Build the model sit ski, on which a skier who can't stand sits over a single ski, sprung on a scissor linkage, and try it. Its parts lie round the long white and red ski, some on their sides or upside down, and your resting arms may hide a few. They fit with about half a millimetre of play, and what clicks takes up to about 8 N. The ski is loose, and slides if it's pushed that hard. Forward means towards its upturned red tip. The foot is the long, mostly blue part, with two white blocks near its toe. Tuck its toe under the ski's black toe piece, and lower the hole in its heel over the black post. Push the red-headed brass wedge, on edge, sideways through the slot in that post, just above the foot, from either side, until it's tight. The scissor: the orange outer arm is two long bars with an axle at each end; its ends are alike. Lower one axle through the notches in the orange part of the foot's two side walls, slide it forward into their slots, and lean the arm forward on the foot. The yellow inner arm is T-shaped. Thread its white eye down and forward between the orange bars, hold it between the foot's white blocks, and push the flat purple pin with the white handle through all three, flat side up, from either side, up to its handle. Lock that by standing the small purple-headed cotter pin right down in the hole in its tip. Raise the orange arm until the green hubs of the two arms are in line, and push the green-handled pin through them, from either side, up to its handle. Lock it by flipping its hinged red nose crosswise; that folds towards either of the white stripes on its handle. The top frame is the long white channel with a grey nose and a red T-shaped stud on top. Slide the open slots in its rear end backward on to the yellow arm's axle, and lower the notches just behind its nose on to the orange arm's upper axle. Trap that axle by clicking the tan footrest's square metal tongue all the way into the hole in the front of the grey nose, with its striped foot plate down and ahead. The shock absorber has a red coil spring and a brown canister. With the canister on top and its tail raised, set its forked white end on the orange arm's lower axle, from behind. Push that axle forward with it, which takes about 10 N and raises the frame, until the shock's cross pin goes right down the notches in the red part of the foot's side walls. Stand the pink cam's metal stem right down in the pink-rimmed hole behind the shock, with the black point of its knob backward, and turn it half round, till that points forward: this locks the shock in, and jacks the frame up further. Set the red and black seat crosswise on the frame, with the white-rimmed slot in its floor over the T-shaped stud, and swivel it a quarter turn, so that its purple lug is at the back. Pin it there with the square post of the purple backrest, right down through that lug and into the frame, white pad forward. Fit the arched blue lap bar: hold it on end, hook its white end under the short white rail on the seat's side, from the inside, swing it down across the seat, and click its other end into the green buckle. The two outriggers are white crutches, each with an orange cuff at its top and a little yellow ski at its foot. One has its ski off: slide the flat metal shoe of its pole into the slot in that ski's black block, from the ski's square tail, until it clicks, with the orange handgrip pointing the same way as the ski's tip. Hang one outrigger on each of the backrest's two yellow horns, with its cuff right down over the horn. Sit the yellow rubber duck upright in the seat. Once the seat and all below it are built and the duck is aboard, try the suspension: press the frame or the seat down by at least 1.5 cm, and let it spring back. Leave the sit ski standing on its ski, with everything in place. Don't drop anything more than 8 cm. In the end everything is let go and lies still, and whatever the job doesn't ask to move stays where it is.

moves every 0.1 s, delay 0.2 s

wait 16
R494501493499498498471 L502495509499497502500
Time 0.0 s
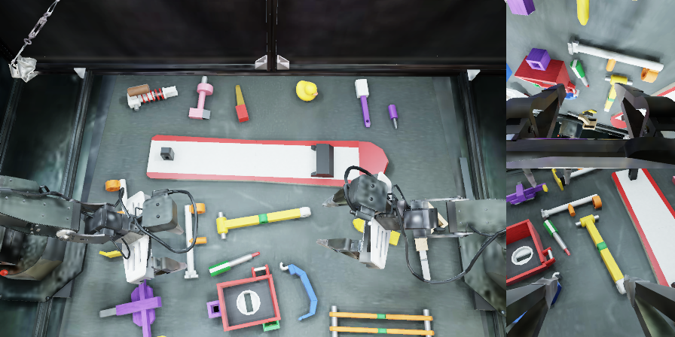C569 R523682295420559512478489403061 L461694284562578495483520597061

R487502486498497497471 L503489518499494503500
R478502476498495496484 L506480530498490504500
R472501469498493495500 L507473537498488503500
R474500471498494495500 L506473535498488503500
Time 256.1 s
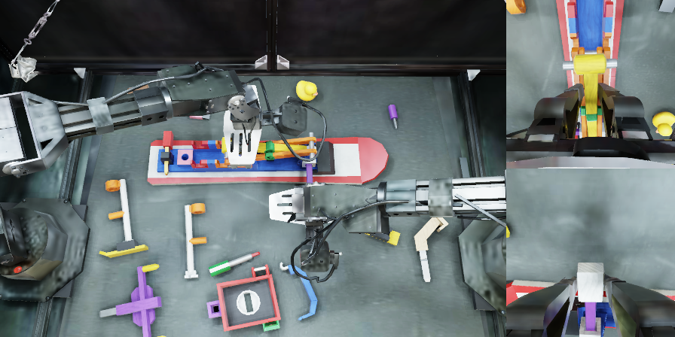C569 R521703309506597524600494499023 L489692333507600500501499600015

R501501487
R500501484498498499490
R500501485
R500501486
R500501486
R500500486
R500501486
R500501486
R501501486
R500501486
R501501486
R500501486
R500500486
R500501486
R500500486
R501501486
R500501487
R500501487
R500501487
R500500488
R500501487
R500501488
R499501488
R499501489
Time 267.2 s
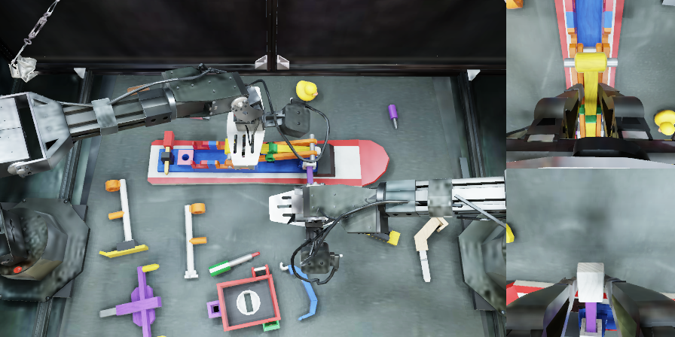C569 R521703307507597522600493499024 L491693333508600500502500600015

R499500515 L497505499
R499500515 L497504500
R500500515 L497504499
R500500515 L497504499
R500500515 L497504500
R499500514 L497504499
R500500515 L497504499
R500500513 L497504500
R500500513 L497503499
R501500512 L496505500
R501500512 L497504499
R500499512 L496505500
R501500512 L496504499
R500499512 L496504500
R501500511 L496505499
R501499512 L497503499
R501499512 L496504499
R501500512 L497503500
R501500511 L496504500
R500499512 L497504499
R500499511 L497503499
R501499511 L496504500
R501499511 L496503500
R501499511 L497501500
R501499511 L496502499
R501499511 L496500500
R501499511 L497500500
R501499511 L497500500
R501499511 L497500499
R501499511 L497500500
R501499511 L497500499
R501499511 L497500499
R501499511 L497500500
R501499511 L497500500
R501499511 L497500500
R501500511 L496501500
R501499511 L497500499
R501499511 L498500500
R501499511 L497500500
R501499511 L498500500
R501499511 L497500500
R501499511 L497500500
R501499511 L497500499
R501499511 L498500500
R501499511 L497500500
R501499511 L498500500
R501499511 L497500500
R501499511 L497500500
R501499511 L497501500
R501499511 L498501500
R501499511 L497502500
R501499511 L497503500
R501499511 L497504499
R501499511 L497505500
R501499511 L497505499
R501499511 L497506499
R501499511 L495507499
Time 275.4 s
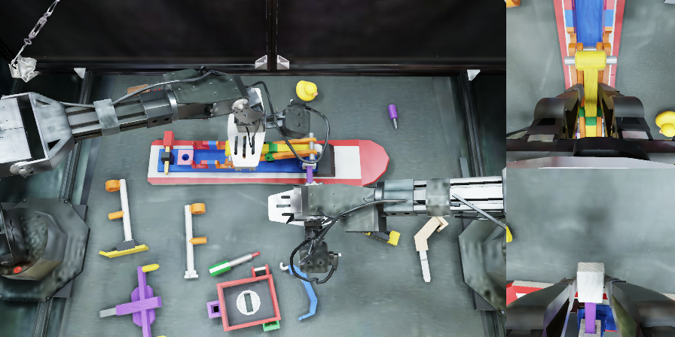C569 R521703307507597522600493499024 L491695333509600500502499600015

R501499511 L498501500
R502499511 L498501500
R501499511 L498501500
R501499511 L498501500
R501499510 L498501500
R501499511 L498501500
R502499511 L498501499
R501499511 L498501499
R501499507501501501490 L498501499
R500499504
R501499500
R501499498 L498501500
R501499497
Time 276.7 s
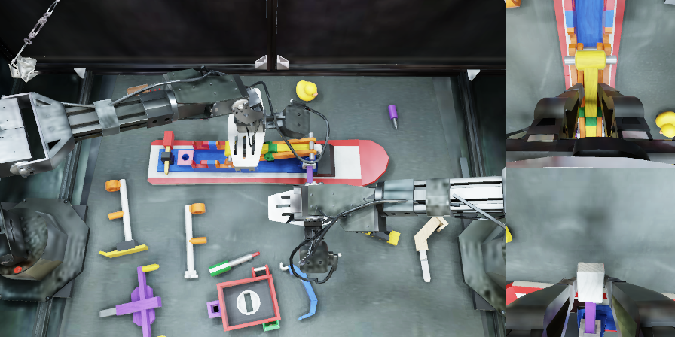C569 R521703307506597522600494498024 L491695333509600500502499600015

R501499495
R501499492501499500490
R501500491
R502500489
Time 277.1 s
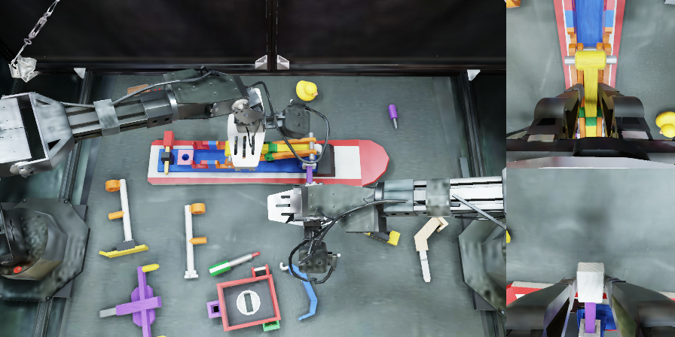C569 R520703307506597522600494498024 L491695333508600500502499600015

R501499485
R502500486 L499501499
R501500486
R501499487 L499501500
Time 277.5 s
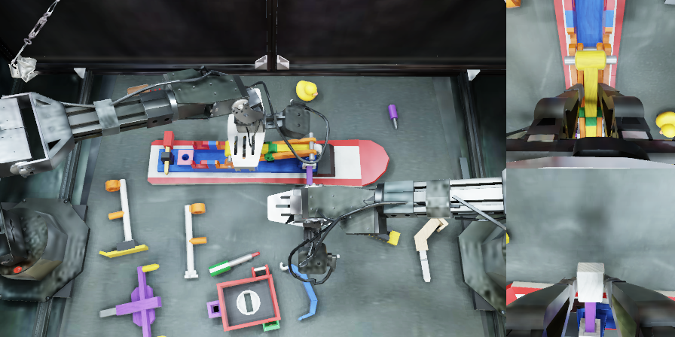C569 R520703307506597523600495497023 L491695333508600500502499600015

R501499487 L499501500
R501499487
R501500487
R501499487
R501500487 L499501500
R501499487
R501499488
R501500488
R501499489
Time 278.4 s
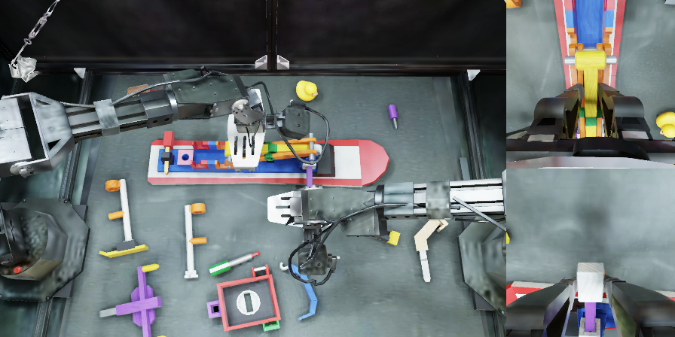C569 R520703307506597524600494497023 L491695333508600500502500600015

R500499491
R500500492
R500500493
R501500494
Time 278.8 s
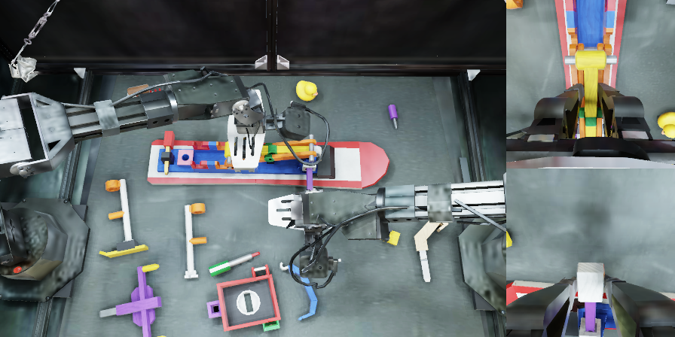C569 R520703306506597524600494498023 L491695333508600500502500600015

R500500496
R501500505 L499501502
R501498512 L499501502
R501498513
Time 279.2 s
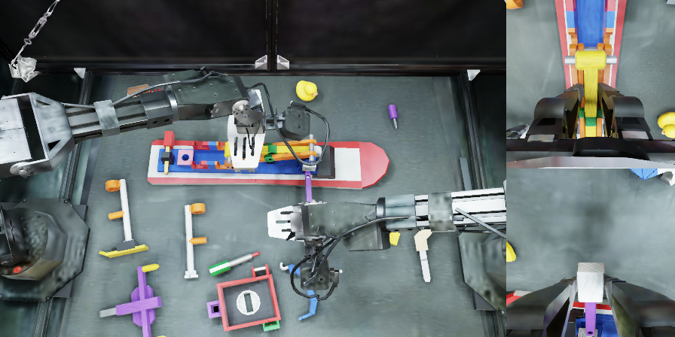C569 R520704301506597523600494501023 L491695333508600500502500600015

R501498513
R502498514 L498506502500499500490
R501498513 L497509501
R501499511 L496512502
R501499511 L496514502
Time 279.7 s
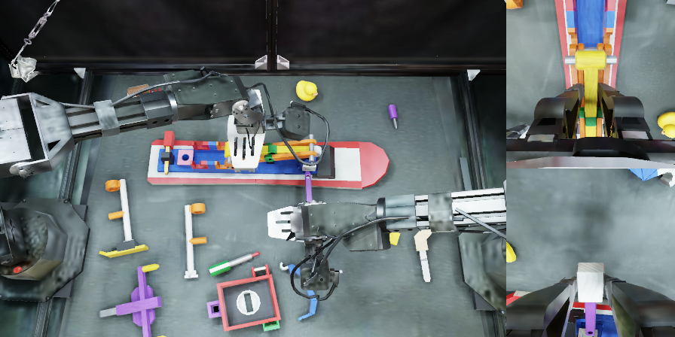C569 R520703301506597523600494500023 L491695333509600500502500600015

R501498511 L495516501
R501499511 L494519502
R501498511 L494522501
R501499511 L493521502
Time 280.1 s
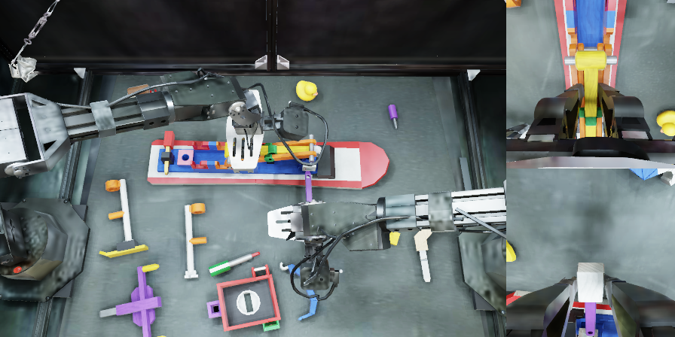C569 R520703301506597523600494500023 L491695333511599501502499600015

R501499511 L494522502499500503490
R501499512 L494522502499500504490
R501499512 L494521501498499504490
R501499511 L493521502498499504490
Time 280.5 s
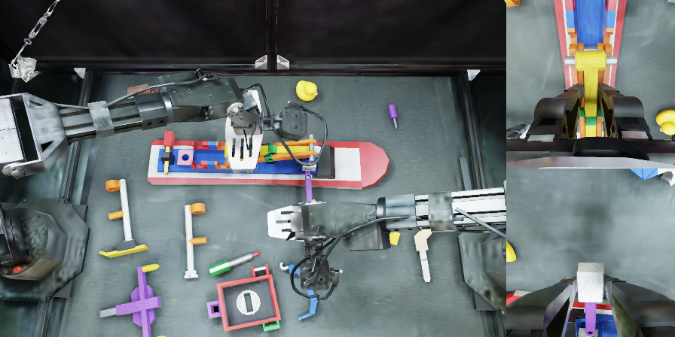C569 R520703301506597523600494500023 L491695333511599501502498600015

R502499511 L494521501499500504490
R501499508 L494521502499500503490
R501499507 L493521502499500504490
R500499506 L494521502499500504490
R501499506 L494521502499499504490
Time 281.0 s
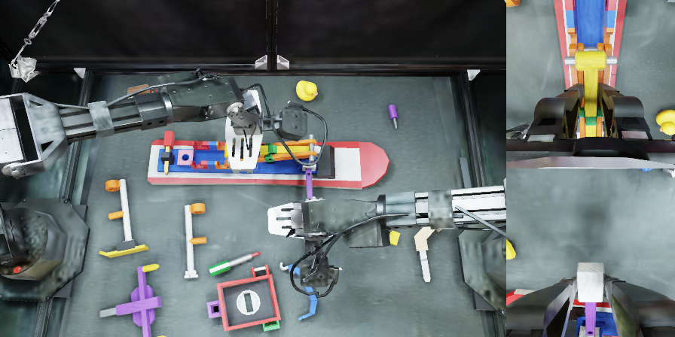C569 R520703302506597523600494499023 L491695333511599501502498600015

R500499506 L494521501498499504490
R501499506 L494521502499499504490
R501499506 L493522501499500504490
R501499506 L494521501499500504490
R500499506 L494521502499500504490
R500499506 L494521502499500504490
R501499506 L494521502499499504490
R500499506 L500500500500500500490
R501499506
R501499506 L501497500
R501499506 L501497500
R500499506
R501499506 L501500501
R501499505 L502500502
R501499505 L502500501
R501500505 L502500501
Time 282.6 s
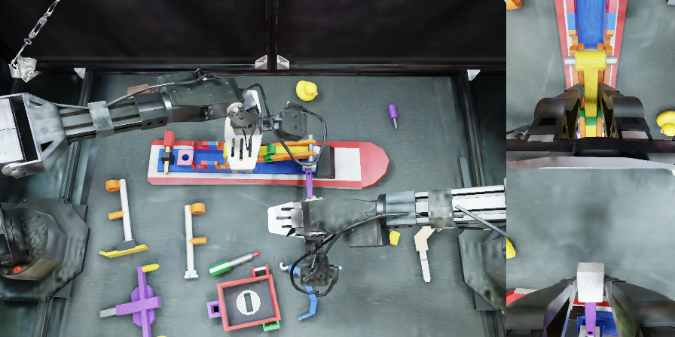C569 R520703303506597523600494499023 L490695332510599501502499600015

R501500505 L502500501
R500499504 L502500501
L502500501
L502500501
L502500501
L502500501
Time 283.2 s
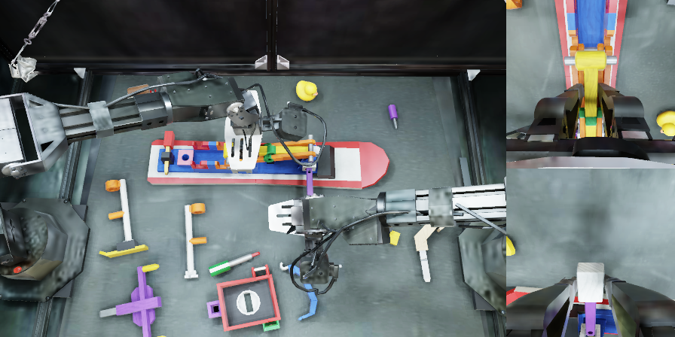C569 R521703304506597523600494499023 L490695332510599501502499600015

L502500501
L503500501
L502500501
L502500501
L503500501
L503500501
L502500501
L502500501
L502500501
L502499501
L502500501
L502500501
L502500501
L501505501
L501509501
L500512501
L500514501
L500515501
L499518501
L498521501
L498523501
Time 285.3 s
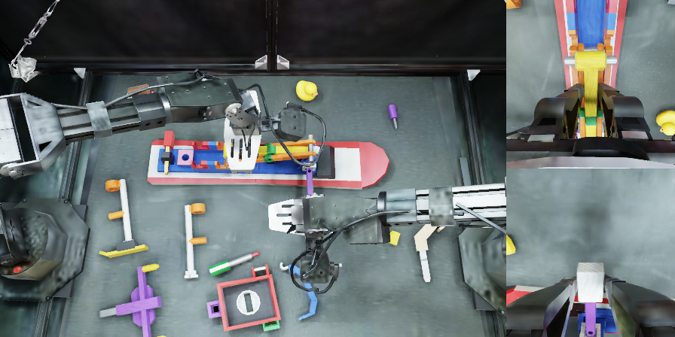C569 R521703304506597523600494499023 L490695332512599502502498600015

L499522501
L499522501
L498522501
L498522501
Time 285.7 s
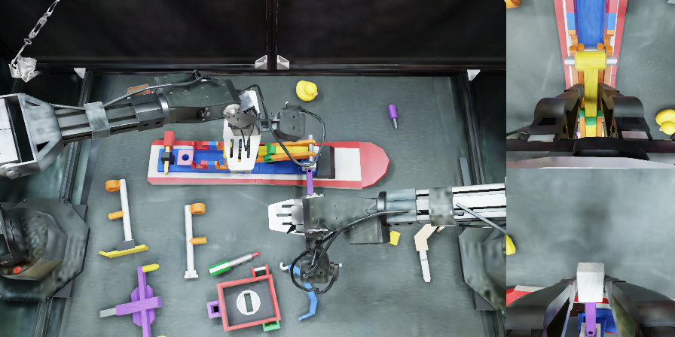C569 R520703304506597523600494499023 L490695332513599502502498600015

L498523501
L499522501
L498522501
L499522501
L498522501
L498521501
L498522501
L498522501
L498522501
L500500500500500500490
hold
L500497500
hold
hold
L500500500
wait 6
R500501502500500500506 L500501500500500500506
R501501506
R500500508
R500500510500501500500
R500500511
R500500514
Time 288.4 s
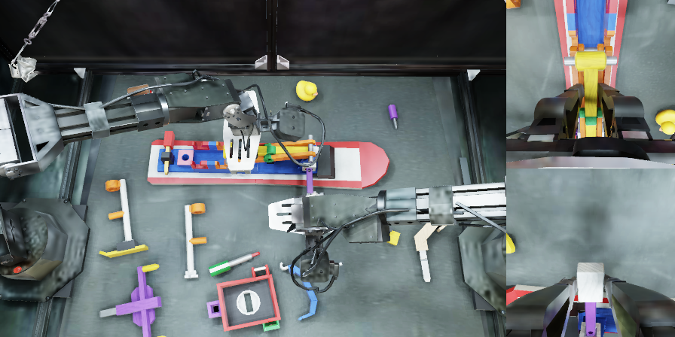C569 R521703304506597523600494499024 L490695332513599502502498600015

R501501514
R500501511501501500500
R500502509
R500502509
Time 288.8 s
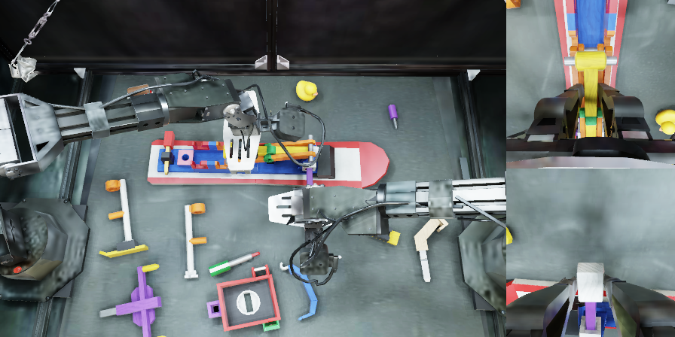C569 R521702307506597523600495498024 L490695332513599502502498600015

R500502508
R501502508
R501502507
R501502507
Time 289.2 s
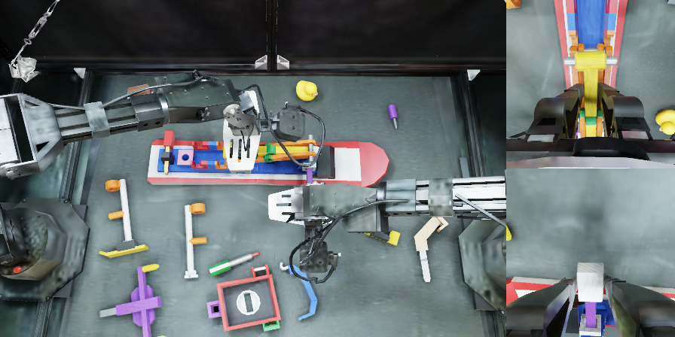C569 R520702308506597523600495498024 L490695332513599502502498600015

R501502507
R501502507
R501502505
R500502505
R500502503
R501502503
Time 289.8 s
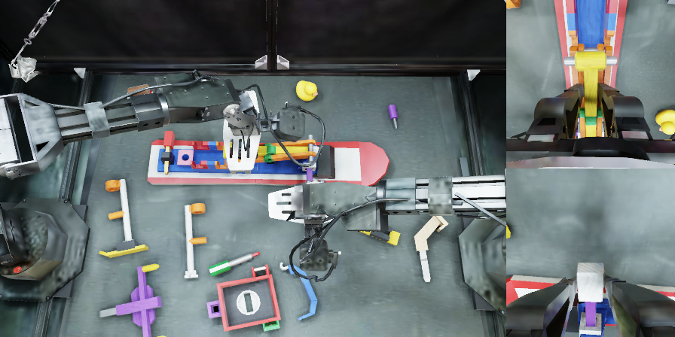C569 R520702309506597523600495498024 L490695332513599502502498600015

R501502499
R501502497
R501502496
R501502496
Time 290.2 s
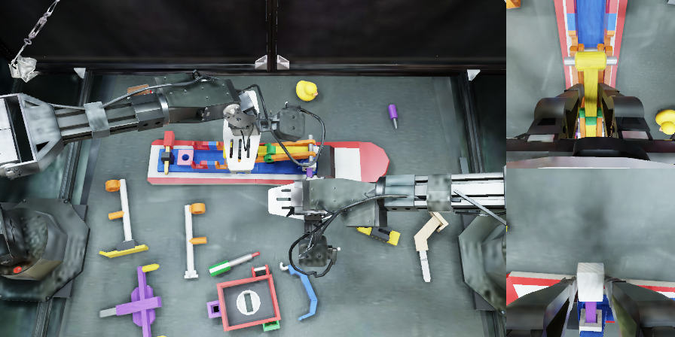C569 R520702311506597524600495497024 L490695332513599502502498600015

R501502496
R501502496
R500502496
R500502496
R501502496
R501502496
R501502496 L500499500500500500520
R500501496 L500500500500500500520
R500501496 L501498500500500499513
R501502496 L502498498
R500501497 L502498498
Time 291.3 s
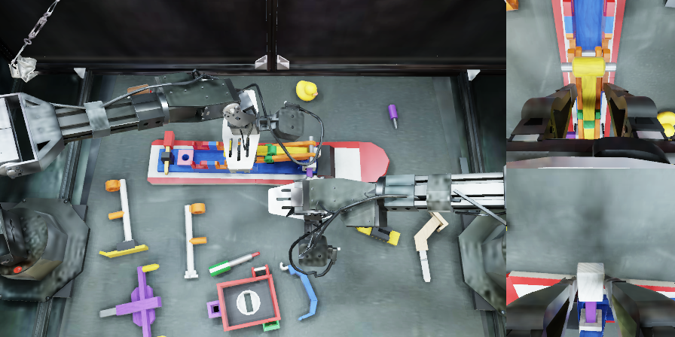C569 R520702311506597524600495497024 L489696333512599502502498600034

R500501497 L501498498
R501502496 L501498498
R501502496 L502498498
R500501497 L503497498
R501502496 L502498498
R501502496 L502498498
R501502496 L502498498
R501502497 L502498498
R501502496 L502498498
R500501497 L502498498
R500501497 L502498498
R500501498 L502498498
R500501498 L502498498
R500501498 L501498498
R501501498 L502498499
R501501497 L501498499
R501501498 L502498499
R501501497 L502496501
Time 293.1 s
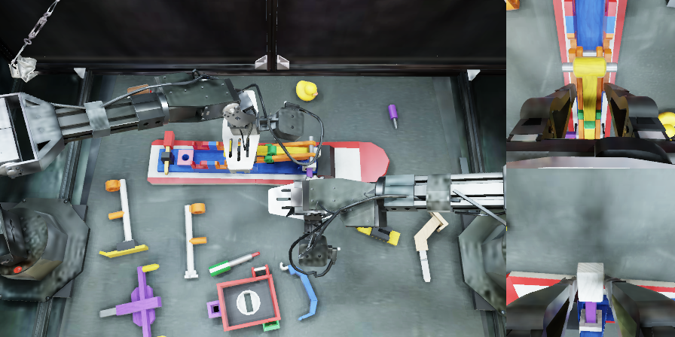C569 R521703311506597524600495497024 L489696332512599501502499600034

R501501498 L502496502
R500501498 L501496501
R500501498 L501493502
R501501498 L501489505
R501501497 L501492505
R500501497 L502495504
R500501497 L503498504
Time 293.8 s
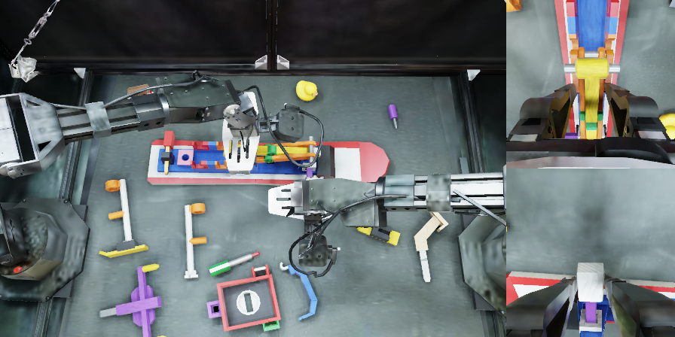C569 R521703311506597524600495497024 L489696332511599501502499600035

R500501498 L503500504
R501501497 L502502504
R501501498 L502504503
R500501498 L501504504
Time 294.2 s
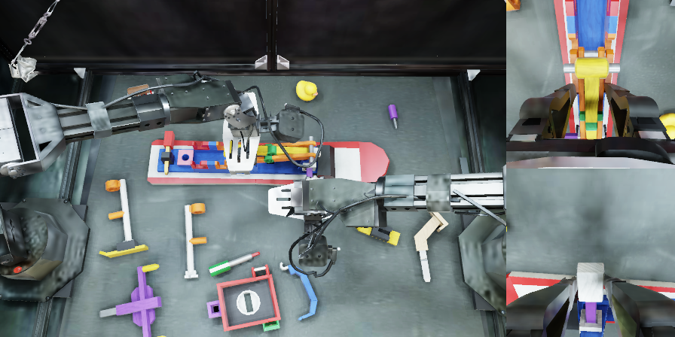C569 R521703311506597524600495497024 L490696332512599501502499600035

R500501497 L501503503
R501501497 L500503504
R500501497 L501503504
R501501497 L501503504
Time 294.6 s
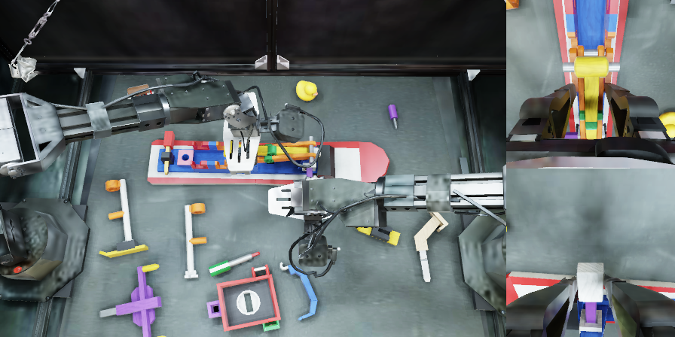C569 R521703311506597524600495497024 L490697332513599501503499600035

R501501498 L500503503
R501501498 L500503503
R500501498 L500504504
R501501497 L500504503
R501501497 L501502504
R501501497 L501503504
R500501498 L500503504
R500501498 L500504503
R500501498 L500503503
R501501502500501499490 L500503503
R502501507 L501503504
R502501511 L501503504
R502501514 L500503504
R501500517 L500504503
R502500521 L500502504
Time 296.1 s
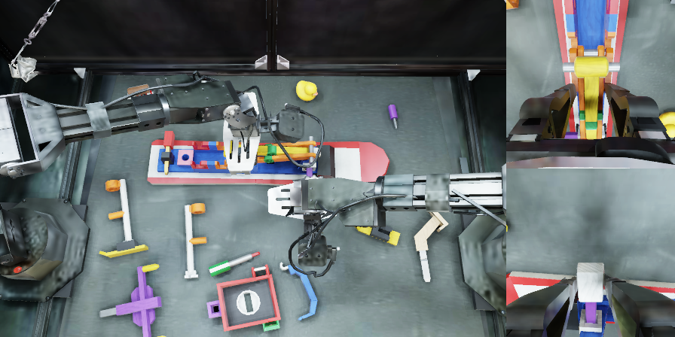C569 R521703311507597523600494497023 L490697332513599501503499600035

R503500524 L500503503
R502500527 L501503504
R503501529 L500503503
R502500532502503501490 L500503502
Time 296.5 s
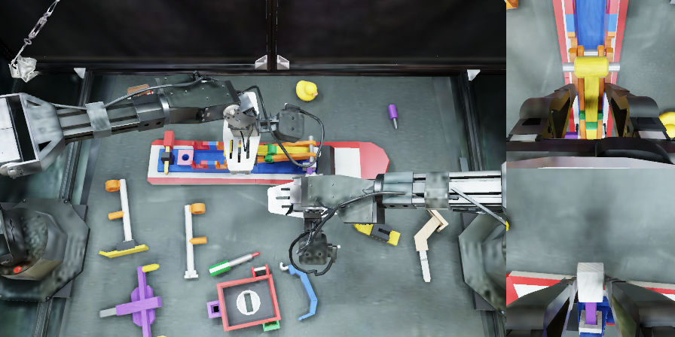C569 R521703311507597522600493498023 L490697333513599501502498600035

R503500534502503501490 L500504502
R502500534502503501490 L500503502
R502499533503503501490 L500503501
R503499534503503501490 L500503500
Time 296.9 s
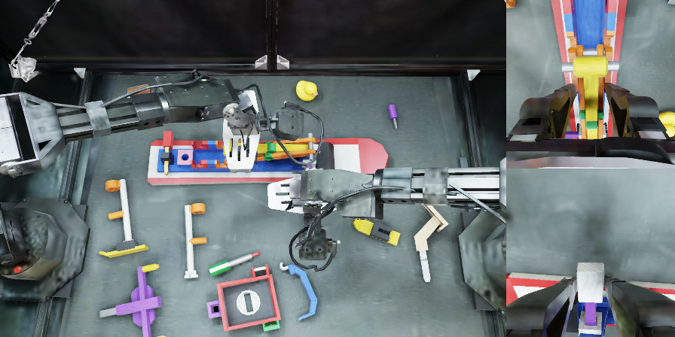C569 R521703313507598521600493499023 L490696334513599502502498600035

R503499535503502500490 L500504499
R503499534503503501490 L500504498
R503499532503503501490 L500504497
R504500530503503501490 L501504496
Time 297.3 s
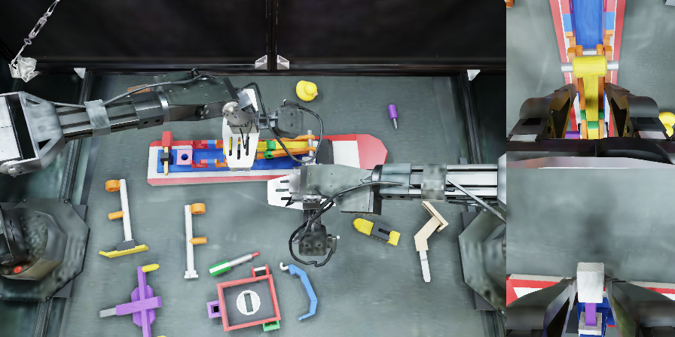C569 R521703314507598520600493499023 L490696334513599502501498600035

R503499530503503501490 L501503497
R503499529503503501490 L501503496
R503499529503503501490 L501503495
R504499529503503501490 L501503496
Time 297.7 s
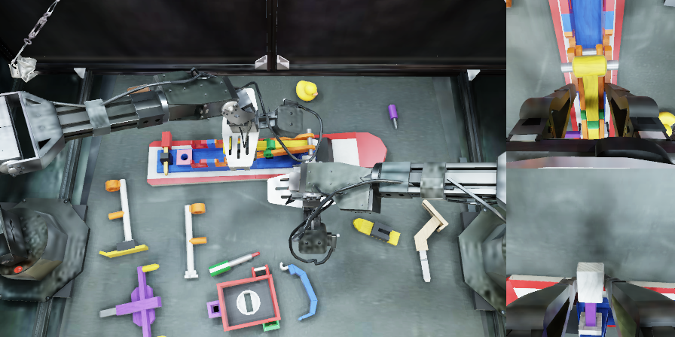C569 R521703315507598520600493499023 L490696335513599502501498600035

R503499529503503501490 L500504496
R503499529503503501490 L501504496
R503499529503503501490 L501503496
R503498529503503501490 L500504496
R503499529503503501490 L500504496
R504499529504503501490 L501503496
R504499529503503501490 L501503495
R503499529503503501490 L501503496
R500500500500500500490 L501503496
L501503496
R500501502 L501503496
R500501502 L501503496
R500500502 L501504496
R500500500 L501504495
R500500500 L500504496
L500504496
L500504496
L501503496
L501503496
L501503496
L501503496
L501503496
L501503496
L501503496
L501504496
L501504496
L501504496
L501503495
L500504496
R500499504502501500490 L501503496
R500499507503502501490 L502503496
R501501510505501501490 L501503496
R502502512507500500490 L500504496
R504502515506497500490 L501504495
R505501518505495500490 L501503496
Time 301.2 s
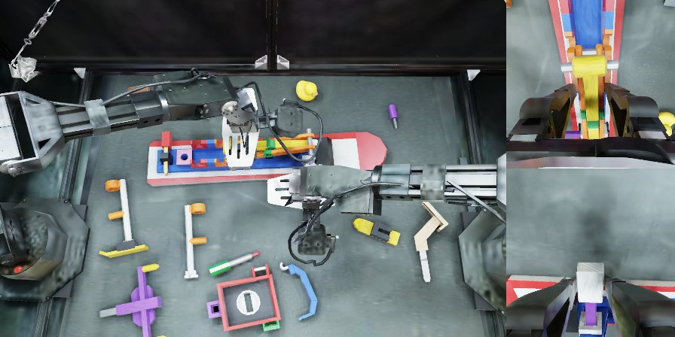C569 R520703315507597524600494498023 L490696335513599502501498600035

R506500520503494499490 L501503496
R507500521502492498490 L500504496
R506498522499494498490 L501504495
R505497524497496499490 L501503495
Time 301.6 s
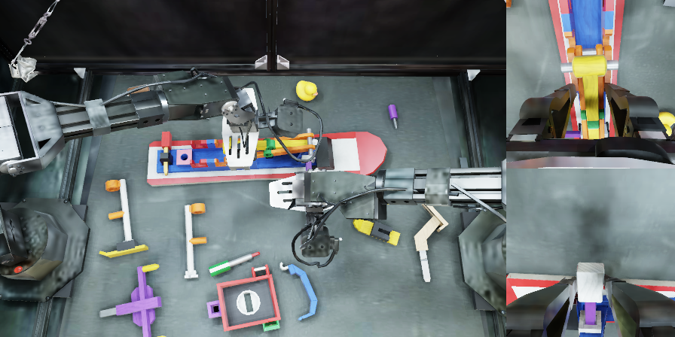C569 R521703315505596526600494503024 L490696335513599502501498600035

R504496525496499499490 L501503495
R503496527496502500490 L502503495
R501495527497505500490 L501503495
R500497524498508500490 L501504494
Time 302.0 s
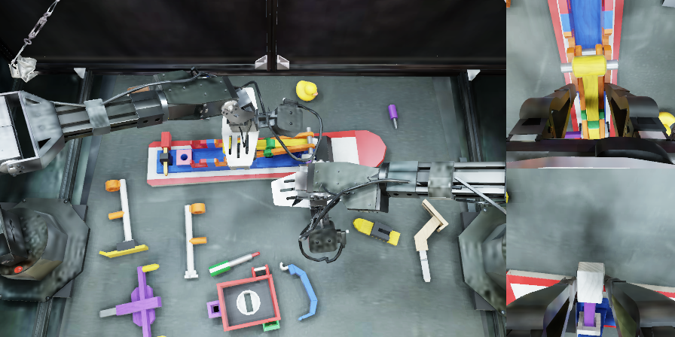C569 R522703317504598520599494509024 L490696335514599503501497600035

R500498525500508499490 L501503494
R500499519502508499490 L501503495
R501500513504505499490 L501504495
R502500514506503500490 L501503494
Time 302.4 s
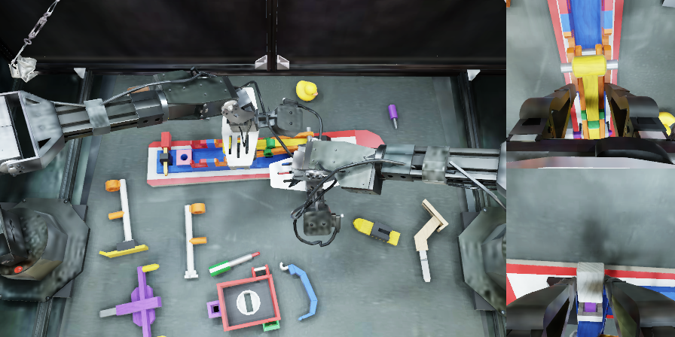C569 R521703322505598519600494503024 L490696335514599503501497600035

R503501515505501500490 L501504494
R503500517503499500490 L501503494
R503500517 L501503495
R503500517 L502503495
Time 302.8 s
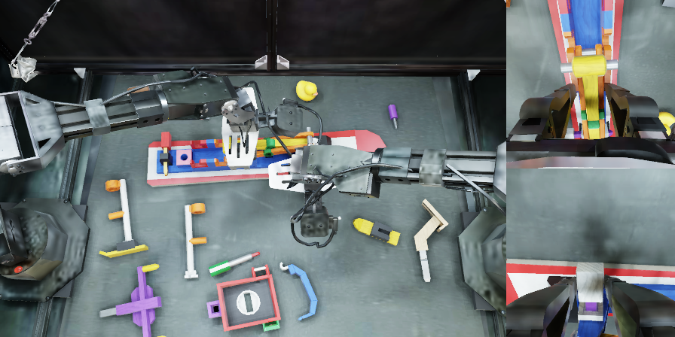C569 R521703322506597522600494501024 L490696335514599503501497600035

R503500517 L502503495
R503500517 L501504494
R503500517 L501504495
R503500517 L501503494
R503500517 L501504494
R503500517 L501504494
R503500517 L501503495
R503500517 L502503495
R503500517 L501503495
R502499517 L501504495
R503500517 L501504494
R503500517 L501504494
R503500516 L501503494
R503500517 L502503494
R503500517 L502503495
R503499517 L501503494
R503500517 L502503494
R502500513 L501503495
R502500510 L501503494
R501500508501500500490 L501504494
R501500505 L502503495
R500500502 L501503495
R500500500 L501504495
L501504494
L501504494
L501503495
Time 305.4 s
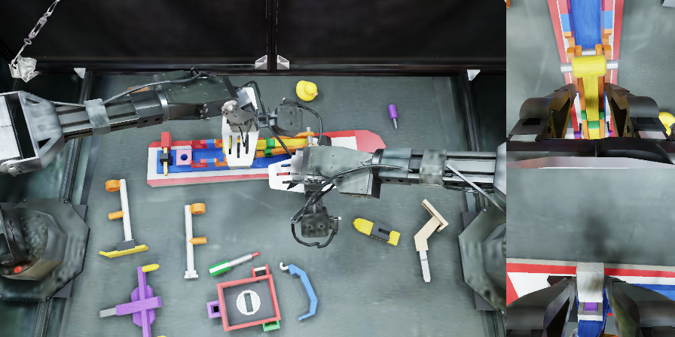C569 R521703322506597522600494502023 L490696335514599503501497600035

L501503495
L501503495
L501504494
L501503494
L501503494
L501503494
L501503495
L501503495
L501503495
L501504495
L501504494
L501503495
L501504495
L501503495
L501504494
R501500502499497500490 L501504494
R503500504500494500490 L501503495
R505500507501493500490 L501504494
R505500509501492500490 L501503495
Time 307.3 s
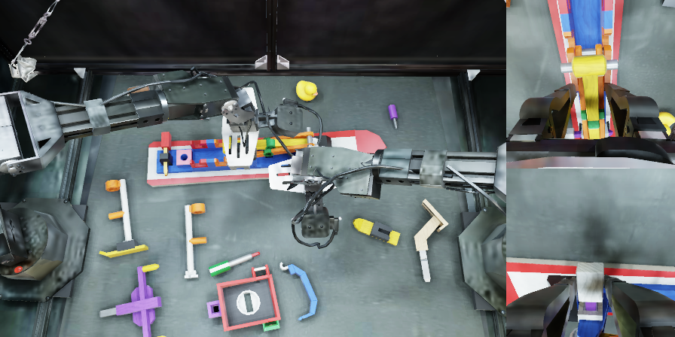C569 R521703322505597523600494504023 L490696335514599503501497600035

R505499509498495499490 L501503494
R505498511495498498490 L501503495
R503497511495503498490 L501503495
R502497511495507498490 L501503495
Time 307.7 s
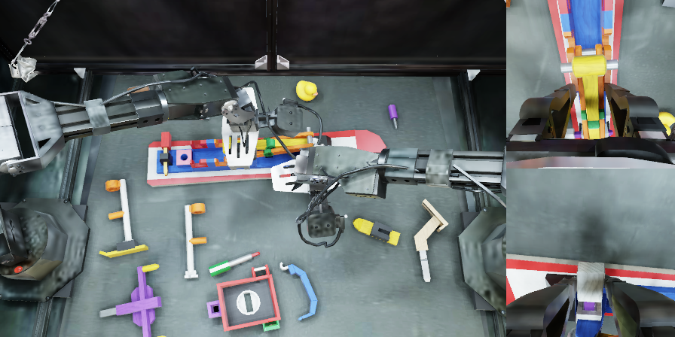C569 R521703322502598521599496509024 L490696335514599503501497600035

R500498512499509499490 L501503494
R500499512501511499490 L501503495
R500500513505509500490 L501503494
R500501513508508500490 L501503495
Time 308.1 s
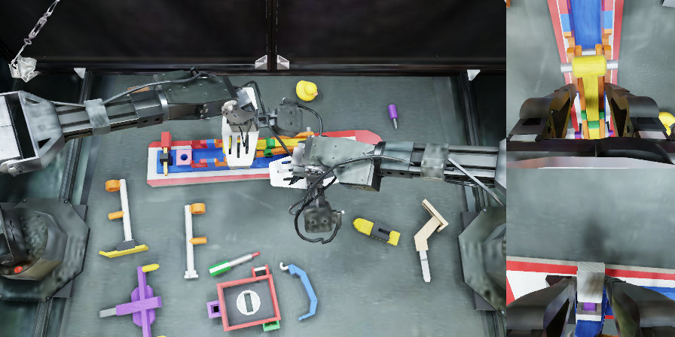C569 R521703323505598517600494504024 L490696335514599503501497600035

R501501513509504500490 L501503495
R501501514510501501490 L501503495
R502502514508497501490 L502503494
R504502515506495500490 L502503495
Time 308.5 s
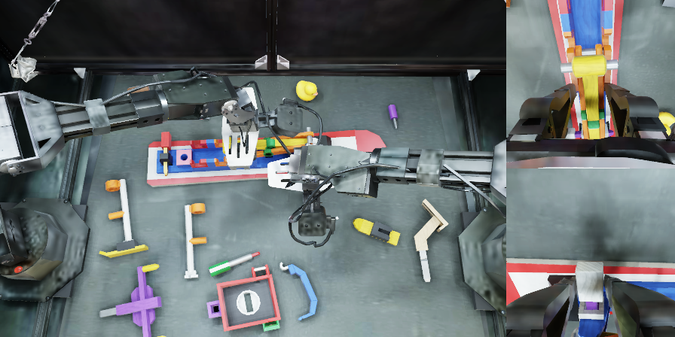C569 R521703323507597525600493499024 L490696335514599502501497600035

R504501515503493500490 L501504494
R505501516501492499490 L501503494
R504500516497495499490 L501504494
R504499516494499499490 L501504494
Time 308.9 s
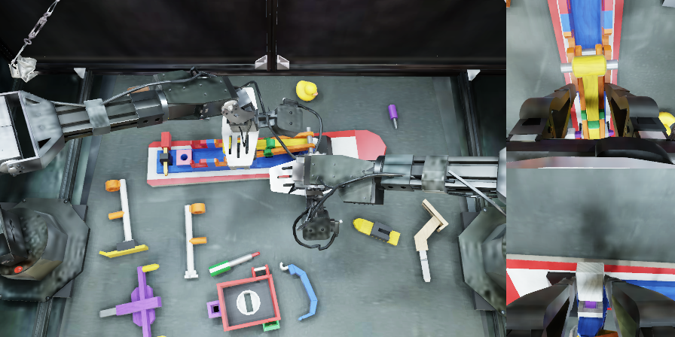C569 R521703323504596529600494505024 L490696335514599502501497600035

R503500516496503499490 L501504494
R502499516498505499490 L502503495
R502500513500505499490 L501503495
R502500507500503499490 L501504495
